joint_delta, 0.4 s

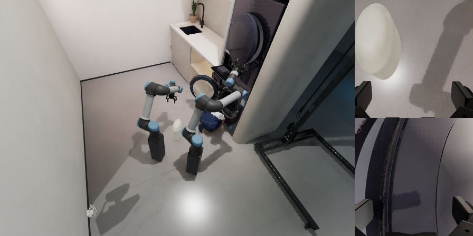R joints -211 -68 69 -202 -71 -140, 740 -436 1182, 93 -17 34, -3 86 50, 85. L joints 174 -55 87 -98 -96 166, 580 300 499, -40 -7 -91, -17 99 0, 85. Camera -968 -424 2073, 62 25 -74, 38 -93 0

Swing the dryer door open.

R504486516499495494501 L500500500500500500501
